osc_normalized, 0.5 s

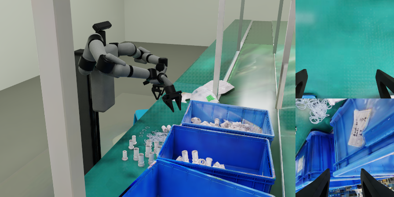R 513 -164 201, 45 -37 -81, 75 65 11, 39. L 309 176 140, 1 -1 -100, -1 100 -1, 89. Camera 894 -1727 848, -31 89 -34, 94 33 0

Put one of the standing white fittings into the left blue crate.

[-0.085, 0.307, -0.149, -0.035, 0.063, 0.176, 0.14, 0.000, 0.000, 0.000, 0.000, 0.000, 0.000, -0.98]
